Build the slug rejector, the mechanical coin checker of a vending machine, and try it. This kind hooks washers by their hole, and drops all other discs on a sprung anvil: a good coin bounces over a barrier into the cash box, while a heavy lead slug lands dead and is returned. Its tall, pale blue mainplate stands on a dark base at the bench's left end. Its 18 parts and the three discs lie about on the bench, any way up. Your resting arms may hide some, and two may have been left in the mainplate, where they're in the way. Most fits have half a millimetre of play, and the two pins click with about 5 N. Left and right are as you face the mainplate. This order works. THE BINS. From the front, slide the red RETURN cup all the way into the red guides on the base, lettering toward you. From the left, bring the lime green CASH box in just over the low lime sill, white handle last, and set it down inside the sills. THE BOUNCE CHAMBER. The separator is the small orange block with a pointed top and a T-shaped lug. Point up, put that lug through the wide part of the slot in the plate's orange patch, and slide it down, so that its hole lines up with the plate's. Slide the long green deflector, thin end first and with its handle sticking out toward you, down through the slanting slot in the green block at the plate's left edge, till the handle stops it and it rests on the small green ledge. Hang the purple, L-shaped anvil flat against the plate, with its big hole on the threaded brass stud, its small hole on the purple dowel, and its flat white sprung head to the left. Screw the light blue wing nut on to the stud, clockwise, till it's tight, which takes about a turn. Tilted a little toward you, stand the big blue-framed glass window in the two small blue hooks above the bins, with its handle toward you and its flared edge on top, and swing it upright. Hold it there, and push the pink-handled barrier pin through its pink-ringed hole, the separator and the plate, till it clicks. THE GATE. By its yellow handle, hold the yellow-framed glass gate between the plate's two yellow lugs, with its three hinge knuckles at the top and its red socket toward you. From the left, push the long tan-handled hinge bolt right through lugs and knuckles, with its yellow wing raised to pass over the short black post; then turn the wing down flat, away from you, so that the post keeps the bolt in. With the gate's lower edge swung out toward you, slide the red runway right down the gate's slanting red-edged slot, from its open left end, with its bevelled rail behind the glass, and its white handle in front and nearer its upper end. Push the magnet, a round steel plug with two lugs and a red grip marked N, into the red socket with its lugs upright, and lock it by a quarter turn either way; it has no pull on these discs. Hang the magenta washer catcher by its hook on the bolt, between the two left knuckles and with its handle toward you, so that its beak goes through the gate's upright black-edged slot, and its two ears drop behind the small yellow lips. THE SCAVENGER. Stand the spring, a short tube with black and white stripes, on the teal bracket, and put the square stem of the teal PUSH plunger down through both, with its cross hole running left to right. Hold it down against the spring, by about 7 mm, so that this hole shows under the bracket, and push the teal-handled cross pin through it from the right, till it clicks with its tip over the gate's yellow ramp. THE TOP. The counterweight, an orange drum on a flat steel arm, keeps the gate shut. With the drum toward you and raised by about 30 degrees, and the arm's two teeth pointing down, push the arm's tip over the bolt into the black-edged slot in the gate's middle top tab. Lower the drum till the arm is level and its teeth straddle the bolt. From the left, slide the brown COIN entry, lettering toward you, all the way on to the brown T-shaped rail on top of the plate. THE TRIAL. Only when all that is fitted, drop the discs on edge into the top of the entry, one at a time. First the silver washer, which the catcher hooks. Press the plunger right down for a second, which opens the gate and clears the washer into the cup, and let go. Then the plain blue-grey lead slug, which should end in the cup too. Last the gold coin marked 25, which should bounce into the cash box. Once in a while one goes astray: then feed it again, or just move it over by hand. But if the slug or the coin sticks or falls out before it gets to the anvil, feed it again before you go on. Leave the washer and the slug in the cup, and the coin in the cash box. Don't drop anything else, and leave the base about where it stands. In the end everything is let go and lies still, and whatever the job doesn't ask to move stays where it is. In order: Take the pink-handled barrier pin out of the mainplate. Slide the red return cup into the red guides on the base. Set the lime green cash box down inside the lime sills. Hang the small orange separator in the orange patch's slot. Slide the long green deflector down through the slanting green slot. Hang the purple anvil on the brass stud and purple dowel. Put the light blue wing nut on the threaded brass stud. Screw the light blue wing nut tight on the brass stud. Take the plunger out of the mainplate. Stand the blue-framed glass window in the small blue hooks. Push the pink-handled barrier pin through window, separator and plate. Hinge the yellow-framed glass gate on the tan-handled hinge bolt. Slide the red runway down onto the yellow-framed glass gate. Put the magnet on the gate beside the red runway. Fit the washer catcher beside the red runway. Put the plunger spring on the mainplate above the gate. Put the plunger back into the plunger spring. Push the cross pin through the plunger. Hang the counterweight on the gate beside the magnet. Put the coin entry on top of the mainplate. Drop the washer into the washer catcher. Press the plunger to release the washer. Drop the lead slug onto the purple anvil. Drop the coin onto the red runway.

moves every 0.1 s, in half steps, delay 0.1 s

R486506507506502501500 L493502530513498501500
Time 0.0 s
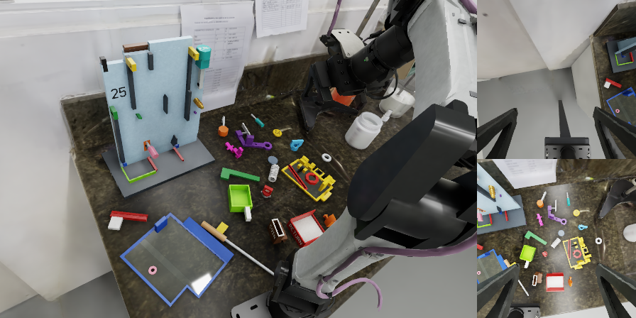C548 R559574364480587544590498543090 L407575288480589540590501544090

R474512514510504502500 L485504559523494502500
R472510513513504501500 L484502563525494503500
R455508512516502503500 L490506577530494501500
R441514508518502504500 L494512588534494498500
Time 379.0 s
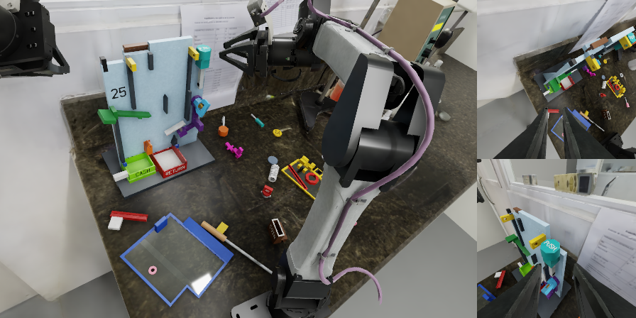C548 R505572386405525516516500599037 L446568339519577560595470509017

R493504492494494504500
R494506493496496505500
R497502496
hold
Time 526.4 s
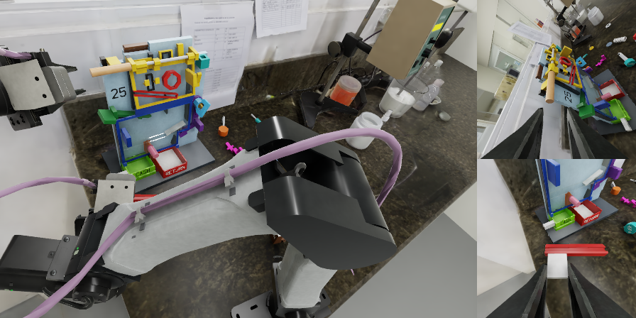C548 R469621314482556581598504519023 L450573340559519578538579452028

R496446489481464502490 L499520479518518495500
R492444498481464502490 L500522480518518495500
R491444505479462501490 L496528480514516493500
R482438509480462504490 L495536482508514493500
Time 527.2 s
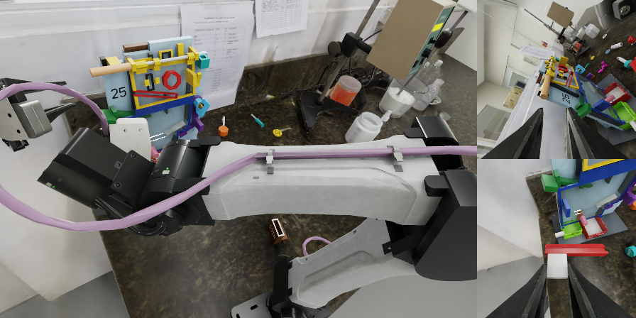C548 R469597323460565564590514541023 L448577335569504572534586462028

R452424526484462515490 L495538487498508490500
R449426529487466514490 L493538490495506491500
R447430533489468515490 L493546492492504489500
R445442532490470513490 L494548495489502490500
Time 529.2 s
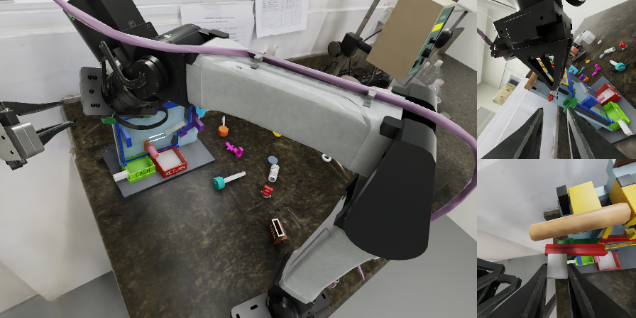C548 R458584344449568552583524549023 L447584334572502569537583459028

R468476503504490515490
R472480503503490512490
R479484503504494511490
R488488503503496508490
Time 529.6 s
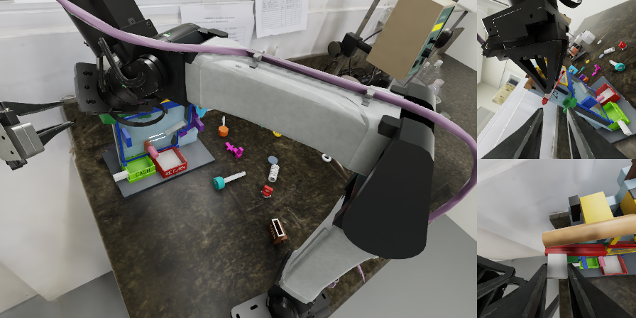C548 R455582344444566551581527553023 L447584334572502569537583459028

R493492501
hold
hold
R504504500
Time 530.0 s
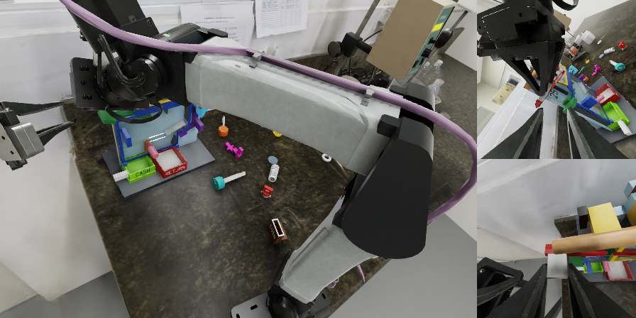C548 R453581344442563551579529554023 L447584334572502569537583459028

R504504500
R504504500
R503504499
R503504499
R503504499
R503504499
R503504499
R503504499
R503504499
R503504499
R503504499
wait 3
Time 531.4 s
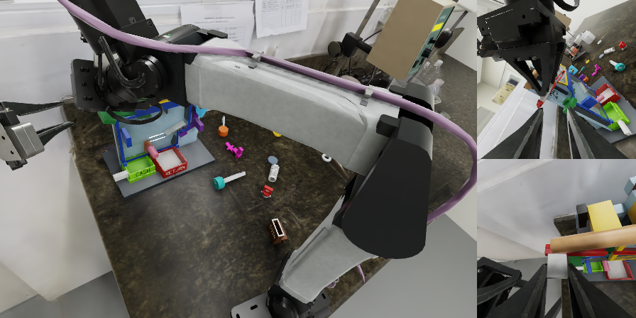C548 R454582344443564551579529554023 L447584334572502569537583459028

hold
R507500503
R513500506
R515500509
R513494506
R506488501
R500484496
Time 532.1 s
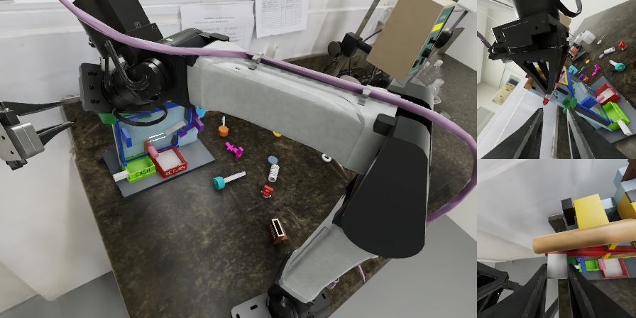C548 R456584346445565551581528552023 L447584334572502569537583459028

R499484497
R499486497
R499486497
R499486497
R498490499
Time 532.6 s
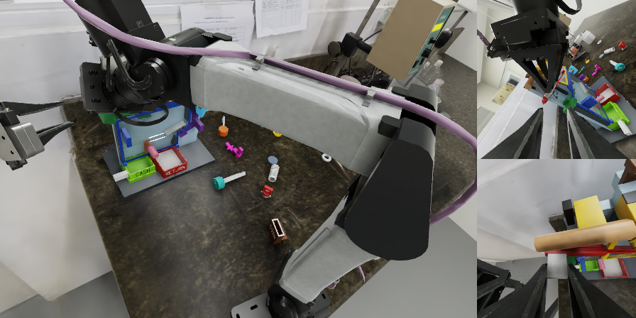C548 R456582346444565551580528553023 L447584334572502569537583459028

R496494500
hold
hold
hold
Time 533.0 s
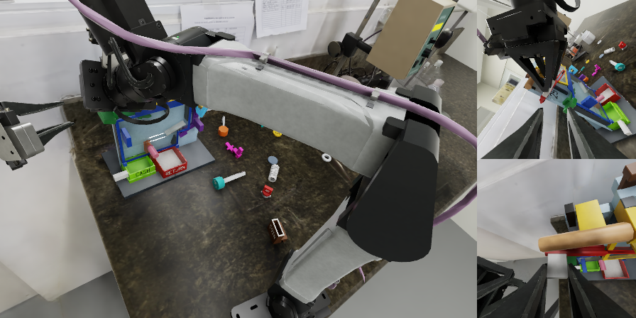C548 R456582346443564551580529553023 L447584334572502569537583459028

R499500502
R500500504
R502502505
R503502504
R502502501
R502502501
R504502502
R504502502
R503502504
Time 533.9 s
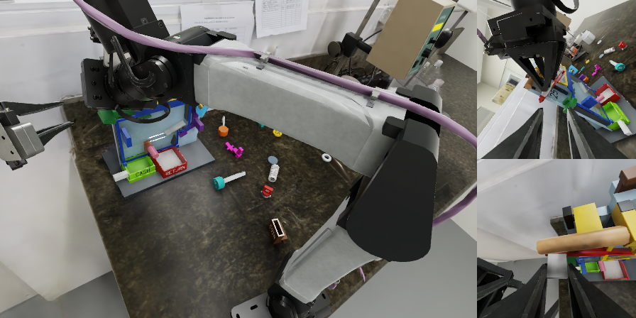C548 R456582346442564551579529554023 L447584334572502569537583459028

R503500504
R504502502
R504502502
R505502503
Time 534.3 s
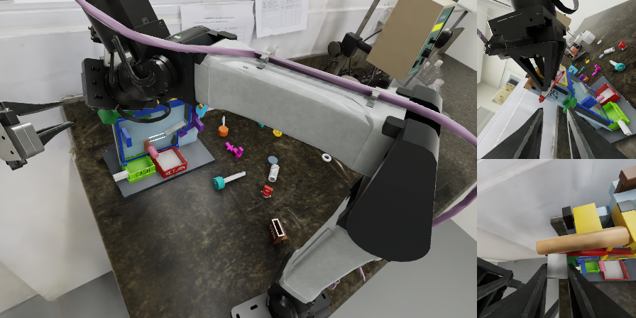C548 R456582346442564551579529554023 L447584334572502569537583459028

R506504501
R507504503
R509504504
R507502503
R505500503
R504500500
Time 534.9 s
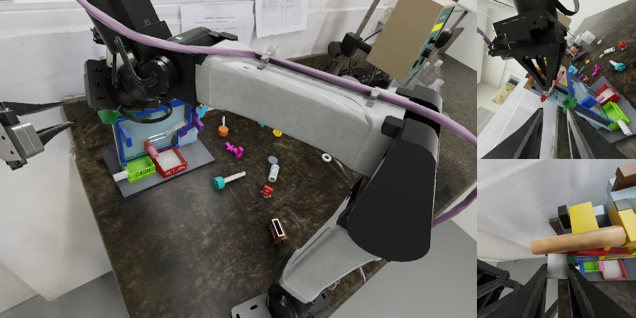C548 R457582347443564551579529553023 L447584334572502569537583459028

hold
hold
hold
hold
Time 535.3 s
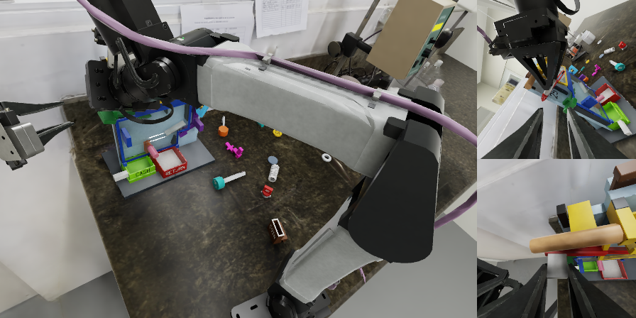C548 R457582347442564551579529554023 L447584334572502569537583459028

hold
R505500504499500497490
R510502507
R515504509
R515504509497500496490
R518504508
R516502508495500496490
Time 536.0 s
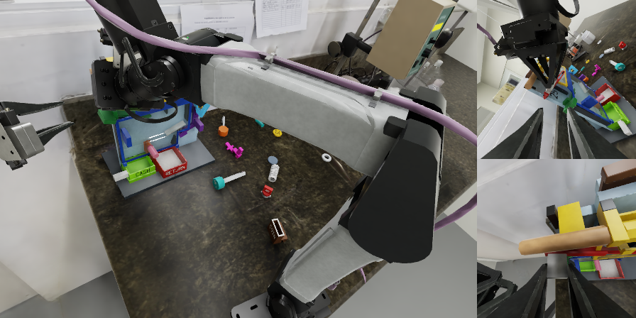C548 R459583349443565550580529553023 L447584334572502569537583459028

R517502506
R515502505
R517502506495498496490
R519504507
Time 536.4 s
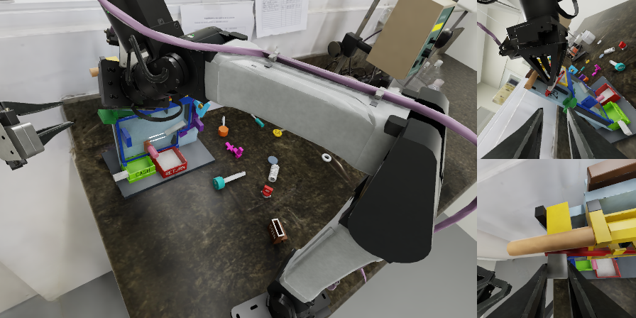C548 R461584350444566549580529553023 L447584334572502569537583459028

R521504508495500496490
R519504507
R514502504497500496514
R511502501497500496505
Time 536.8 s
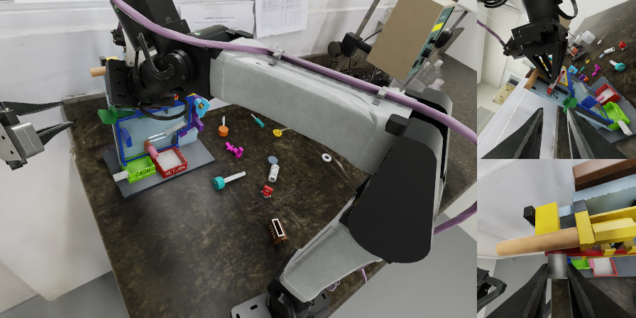C548 R463584351444567548580529553024 L447584334572502569537583459028

R509500500
R504502495
R503504495
R503506495
